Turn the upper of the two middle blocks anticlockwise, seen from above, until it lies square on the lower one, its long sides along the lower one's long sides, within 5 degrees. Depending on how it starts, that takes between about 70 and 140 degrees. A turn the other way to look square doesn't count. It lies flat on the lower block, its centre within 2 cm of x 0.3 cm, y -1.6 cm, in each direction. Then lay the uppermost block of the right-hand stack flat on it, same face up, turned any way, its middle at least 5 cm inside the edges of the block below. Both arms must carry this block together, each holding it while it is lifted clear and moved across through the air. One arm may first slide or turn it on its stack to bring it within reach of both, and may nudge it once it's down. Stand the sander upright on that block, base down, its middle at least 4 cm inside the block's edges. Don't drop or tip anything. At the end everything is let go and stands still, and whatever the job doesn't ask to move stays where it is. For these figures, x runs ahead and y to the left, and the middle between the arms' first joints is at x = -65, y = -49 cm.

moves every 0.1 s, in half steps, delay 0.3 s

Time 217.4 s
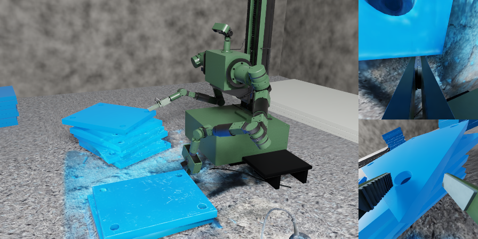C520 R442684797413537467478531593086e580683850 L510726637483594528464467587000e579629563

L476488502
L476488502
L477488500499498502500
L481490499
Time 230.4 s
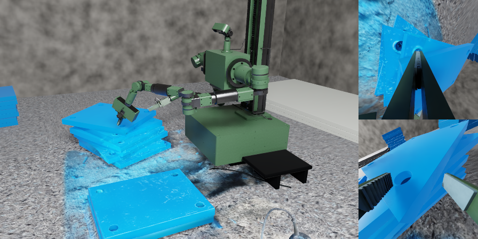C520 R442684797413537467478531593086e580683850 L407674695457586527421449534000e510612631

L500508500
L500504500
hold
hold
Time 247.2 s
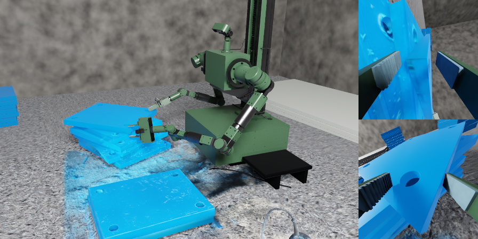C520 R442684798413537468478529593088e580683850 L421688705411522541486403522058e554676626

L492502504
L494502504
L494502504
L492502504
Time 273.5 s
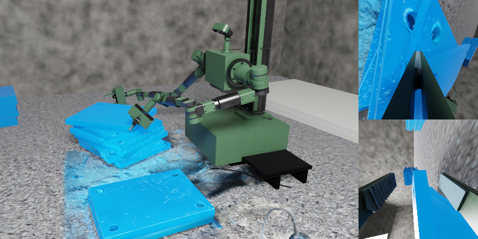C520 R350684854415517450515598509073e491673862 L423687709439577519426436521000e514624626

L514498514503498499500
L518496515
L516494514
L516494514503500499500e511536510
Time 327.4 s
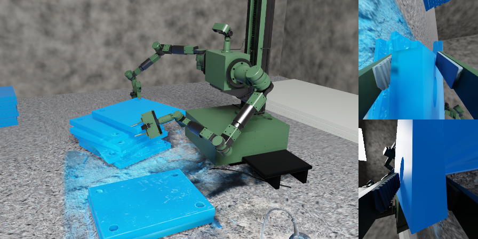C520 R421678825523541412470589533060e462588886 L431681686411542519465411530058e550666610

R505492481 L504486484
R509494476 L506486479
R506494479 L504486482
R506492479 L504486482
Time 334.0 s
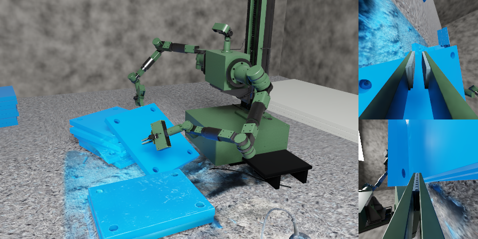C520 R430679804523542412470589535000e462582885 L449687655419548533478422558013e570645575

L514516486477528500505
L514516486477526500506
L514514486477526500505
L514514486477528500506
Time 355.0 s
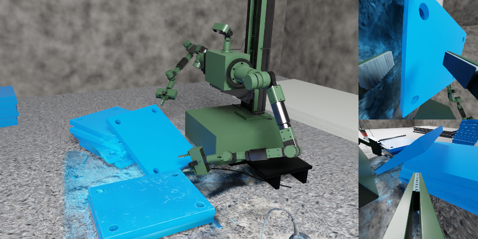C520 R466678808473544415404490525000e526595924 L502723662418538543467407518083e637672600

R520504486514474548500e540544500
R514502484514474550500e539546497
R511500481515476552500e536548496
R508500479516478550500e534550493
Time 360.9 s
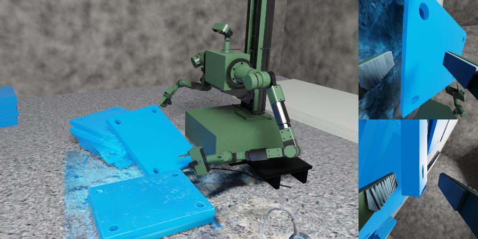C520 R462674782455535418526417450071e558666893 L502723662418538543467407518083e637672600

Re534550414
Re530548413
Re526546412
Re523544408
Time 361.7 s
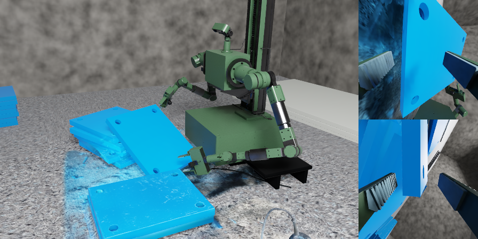C520 R462674782455535418526417450071e566680870 L502723662418538543467407518083e637672600

hold
hold
R504502499
hold
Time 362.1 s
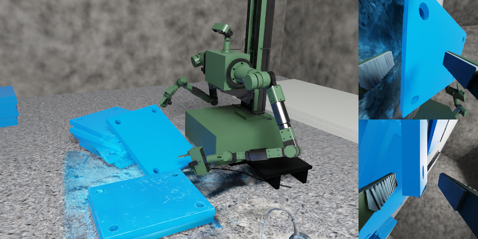C520 R462674782455535418525417451071e568685857 L502723662418538543467407518083e637672600

hold
hold
hold
hold
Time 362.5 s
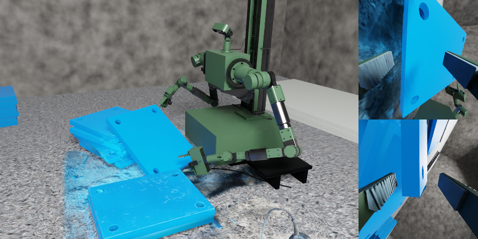C520 R463674782455535418526417450071e568686854 L502723662418538543467407518083e637672600

hold
hold
hold
R497508490
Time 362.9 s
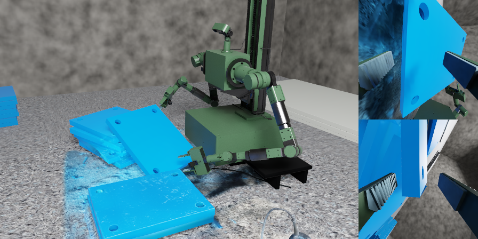C520 R463674782455535418526417450071e569686852 L502723662418538543467407518083e637672600

R494514481499502502500
R495510483
R494508483
R489510479
R487510476
R492506486
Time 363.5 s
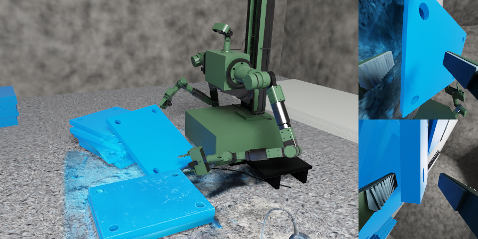C520 R462676779454535418526418450071e569687849 L502723662418538543467407518083e637672600

R494504487
R493506485
R491506484
R490506486
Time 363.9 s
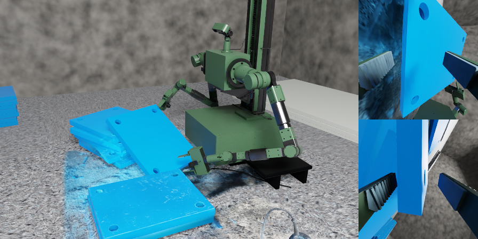C520 R460678775454535418526417450071e567689846 L502723662418538543467407518083e637672600

R495502492
R495502492
R493504489
R494504487
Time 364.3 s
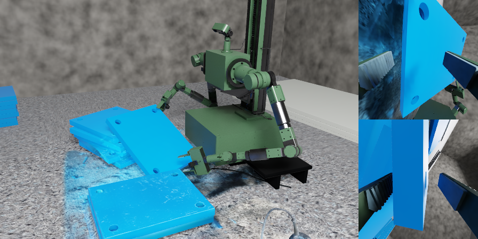C520 R458679773454535418526417450071e565689843 L502723662418538543467407518083e637672600

R495504490
R496504492
R498502495
R498502495
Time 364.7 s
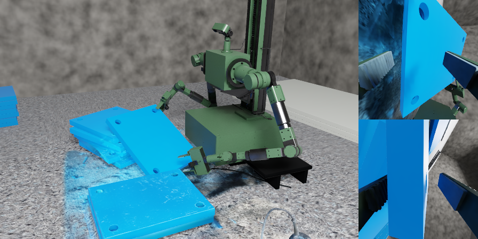C520 R457680770454535418526417450071e564690842 L502723662418538543467407518083e637672600

R496502494
R496502492
R496502492
R496502494
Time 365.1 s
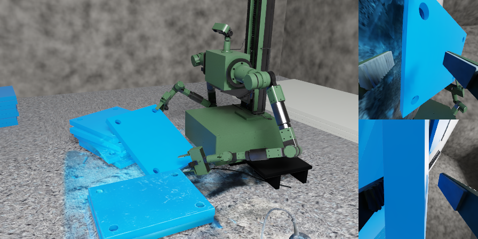C520 R456680769454535418526417450071e564690841 L502723662418538543467407518083e637672600

R496502494
R496502494
R498502495
R498504499502500501490
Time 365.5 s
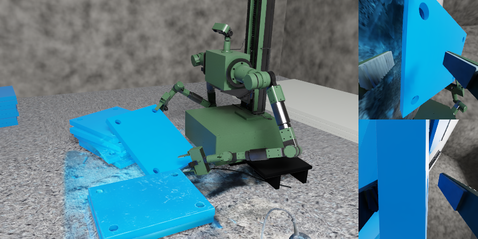C520 R456681768454535418526417450071e563691840 L502723662418538543467407518083e637672600

R499504502502500501490
R499504502500500500486
R499506504500500500489
R499504502500500500488
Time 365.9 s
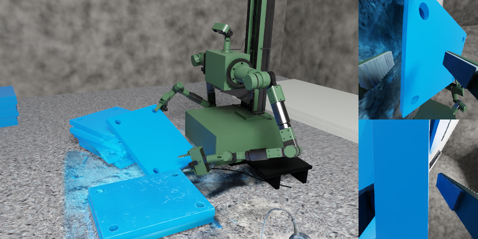C520 R455681767454535419527418449062e563691839 L502723662418538543467407518083e637672600

R499502502500500500490
R500500500498500499460
R500500500498500499460
R500500500500500500460
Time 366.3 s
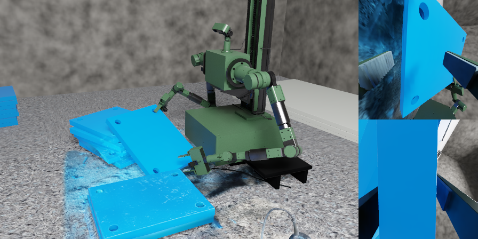C520 R455682768454535418527418450048e563691839 L502723662418538543467407518083e637672600

hold
hold
hold
hold
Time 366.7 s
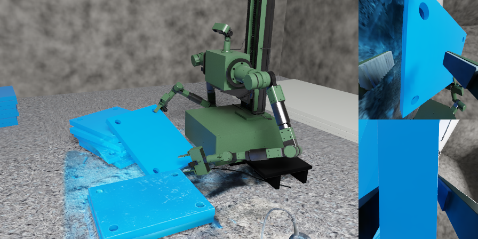C520 R455682768454535418527418450047e563691839 L502723662418538543467407518083e637672600

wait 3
R500498500
R500494500
R500494500
R500494500
R500492500
R500492500
R501492498
R501490498
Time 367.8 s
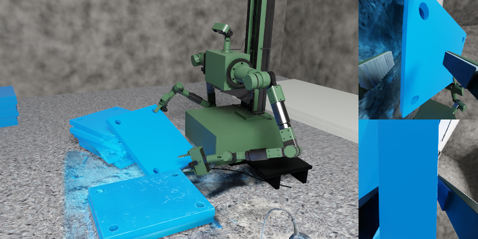C520 R455682768454535418527418449048e563691839 L502723662418538543467407518083e637672600

R501490498
R499492497
R496492499
R494490498500498500490
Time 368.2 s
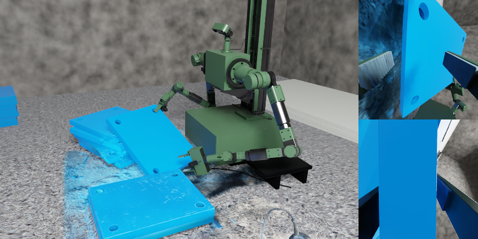C520 R455682768455536419526418449048e562691839 L502723662418538543467407518083e637672600

R495490496
R492488497
R491488497
R489488496499498502490
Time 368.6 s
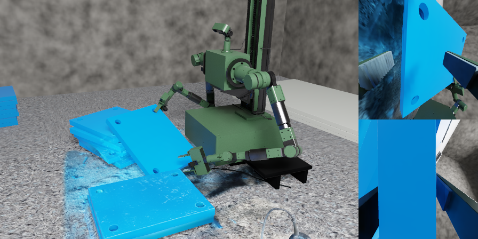C520 R455682767456538418525418449049e560692839 L502723662418538543467407518083e637672600

R489486496
R489486496501498503490
R491486495
R489486494501498503490
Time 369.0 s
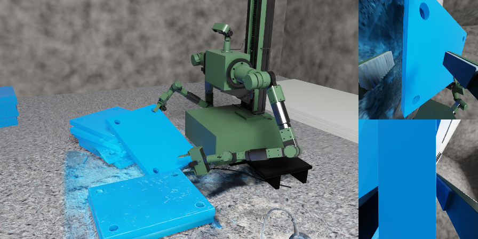C520 R453681767457538418524418449049e556692839 L502723662418538543467407518083e637672600

R489486496
R489486496
R491486495499498502490
R491486495
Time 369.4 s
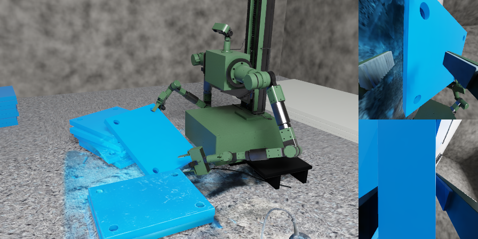C520 R452680766458540418524418448049e552693839 L502723662418538543467407518083e637672600

R489486496
R492488497
R492488497501500503490
R491488495
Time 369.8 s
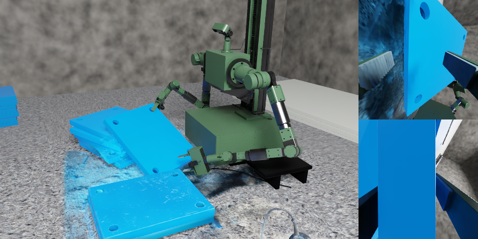C520 R450680766459541418524418447049e549693839 L502723662418538543467407518083e637672600

R493486495
R492488497499498502490
R491488497
R493488495
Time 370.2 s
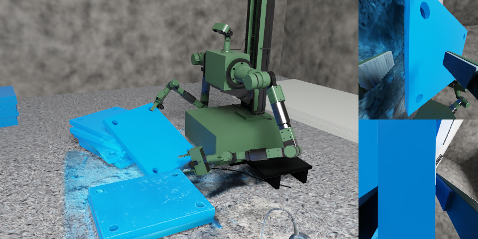C520 R449679766459542419524419446049e547693839 L502723662418538543467407518083e637672600

R493486495
R491486495499498502490
R491486495
R491486495
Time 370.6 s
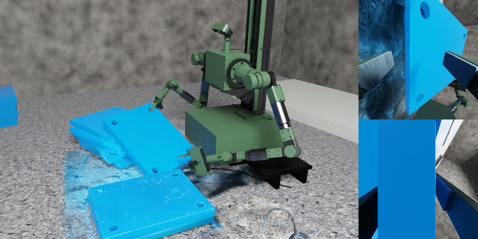C520 R448678765460542418524419446049e544694839 L502723662418538543467407518083e637672600

R492486497499500502490
R492486497
R495488496
R497488497
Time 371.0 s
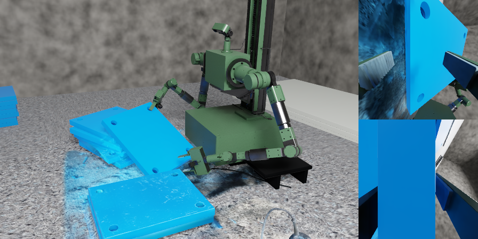C520 R447678765461543418524419446049e541694839 L502723662418538543467407518083e637672600

R496490499
R496490499
R496490499
R496490499
R497490497
R497490497
R496490499
R498490499
R498490499
R496490499
R497490497
R497490497
R498490499
R496490499
R496490499
R495488496499500502490
R495486496
R493486495
R493486495499500502490
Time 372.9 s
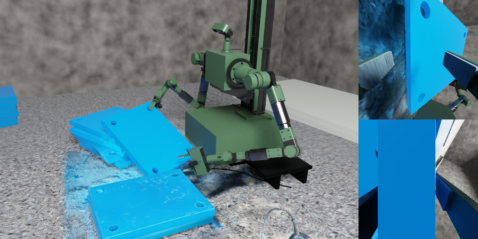C520 R447677764462544419524420446049e540694838 L502723662418538543467407518083e637672600

R491484495
R489484494500498500490
R489484494
R489482494
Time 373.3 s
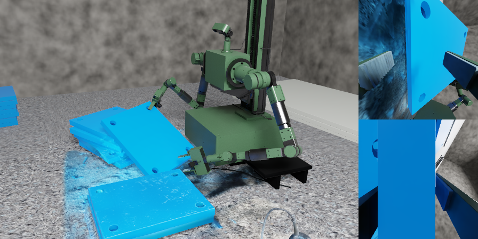C520 R446676764462545419523420445049e537694838 L502723662418538543467407518083e637672600

R489484494499500502490
R488482493502500501490
R488482493
R488482493
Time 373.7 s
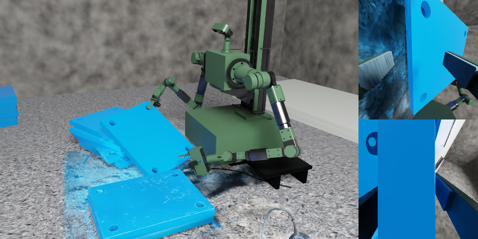C520 R444675763464546419523420444049e533694837 L502723662418538543467407518083e637672600

R488484493500498500490
R488484493
R490482492
R490482492499500502490
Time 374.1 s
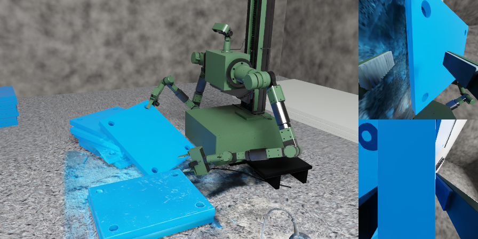C520 R443673762464548420522421443049e529693836 L502723662418538543467407518083e637672600

R488482491500500500490
R488482493
R490482492500500500490
R490482492
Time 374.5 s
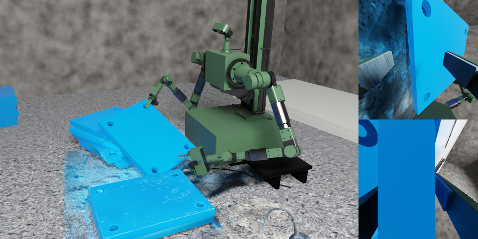C520 R441672761466549420521421442049e523693835 L502723662418538543467407518083e637672600

R490482492500500500490
R490482492
R490482492500500500490
R490482492
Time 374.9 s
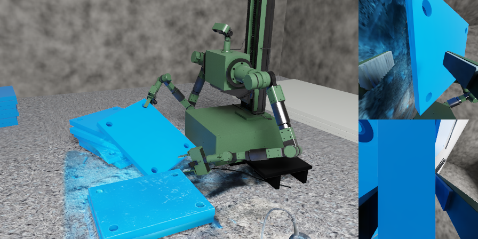C520 R439670759467551421520422441049e519692833 L502723662418538543467407518083e637672600

R488482493500500500490
R488482491
R490482492500500500490
R490482492
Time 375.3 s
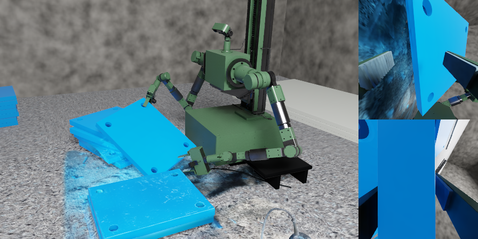C520 R438669758468553421519422440049e514691832 L502723662418538543467407518083e637672600

R495482492502502501490
R498482493
R500480494500502500490
R498482493
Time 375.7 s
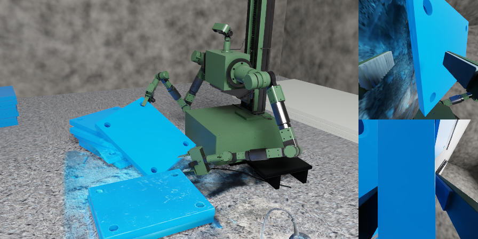C520 R437667757469554422518423439049e510690831 L502723662418538543467407518083e637672600

R498484493500502500490
R498484495
R497486497501502503490
R499486496
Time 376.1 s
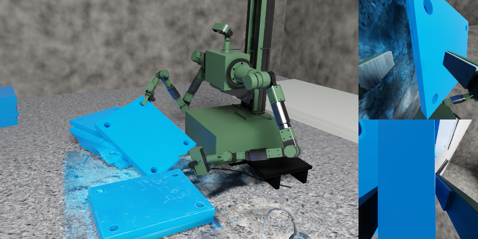C520 R437665756469556423516424437049e507689829 L502723662418538543467407518083e637672600

R499488497
R496490499
R496490499
R497490497
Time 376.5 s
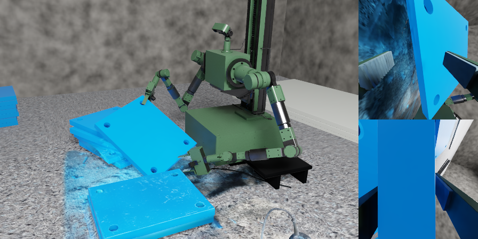C520 R438664755469557424515424436049e506689828 L502723662418538543467407518083e637672600

R496490499
R498490499
R496492499
R496492499
R496490499
R496490499
R498492499
R498492499
R496490499
R496490499
R496492499
R496492499 L497500503504502501500
R496490499 L496500505
R496490499 L492500510508502503500
R496492499 L490500516511504504500
R496492499 L489500519514506507500
R496490499 L487500519514506507500
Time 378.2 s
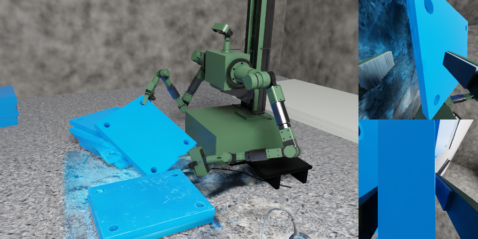C520 R438664755469558424515424436049e506689828 L501723662418536545468407516083e636673601

R496490499 L487500517511506504500
R496492499 L490498516511506504500
R496492499 L490498516511504504500
R496490499 L491500514509504503500
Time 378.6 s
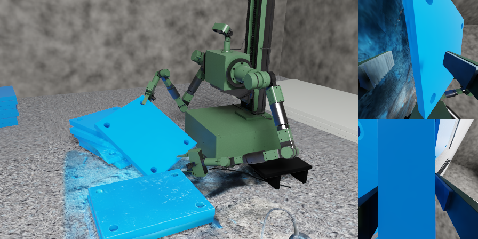C520 R438664755469558424515424436049e506689828 L499723666419528551472404508083e632675601

R496490499 L491500512509504503500
R497492497 L493498506
R496492499 L495498507504502501500
R496490499 L495500509506502502500
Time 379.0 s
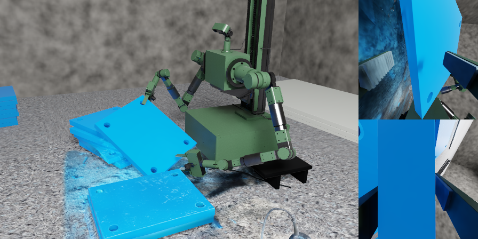C520 R438664755469558424515424436049e506689828 L497723669420522556475403502083e629676602

R498490499 L495500509508502503500
R496490499 L495500509506502502500
R496492499 L493500508506504502500
R496492499 L493498506506504502500
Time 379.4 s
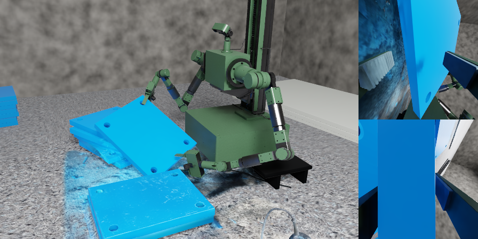C520 R438664755469558424515424436049e506689828 L496723671420518558477403498083e627677602

R496490499 L496498505
R496490499 L495500507504502501500
R498492499 L495500507506502502500
R498492499 L495500507508502503500
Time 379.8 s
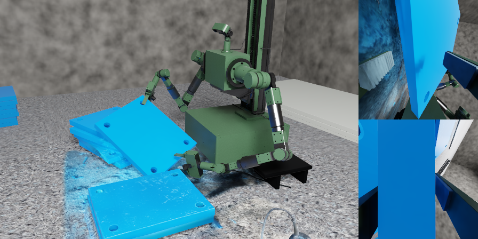C520 R438664755469558424515424436049e506689828 L495723672421515560478403496083e624678602

R496490499 L495500509508502503500
R496490499 L495498507
R497492497 L495498507504502501500
R496492499 L496500505
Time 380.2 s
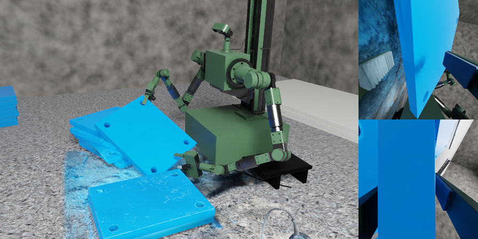C520 R438664755469557424515424436049e506689828 L494723674422511562479403491083e623679603

R496490499 L497500503
R496490499
R496490499
R496492499
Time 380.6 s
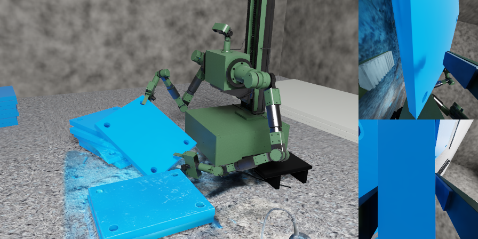C520 R438664755469558424515424436049e506689828 L494723675423510563480403490083e622680605

R496492499
R496490499
R496490499
R497492497
R496492499
R498490499
R498490499
R496492499
R496492499
R496490499 Le512512526
R496492499 Le524522551
R497492497 L503502503e526526563
R496490499 Le524526568
R496490499 L498504493e523526577
R496492499 L500508489506496496500e521524576
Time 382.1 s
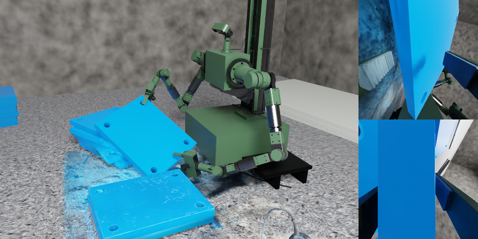C520 R438664755469558424515424436049e506689828 L494722676424509564480402491083e624682611

R498492499 L502508490506496496500
R496490499 L503510492504498495500
R496490499 L502510494
R496492499 L501506496
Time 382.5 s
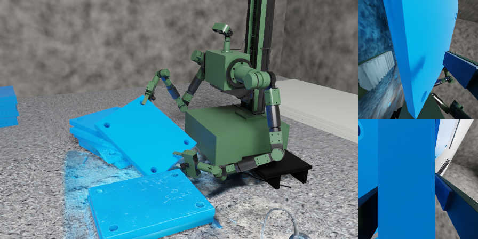C520 R438664755469558424515424436049e506689828 L493722676423508564482402490083e626686619

R496492499 L503506499
R496490499 L504506501
R497490497
R496492499
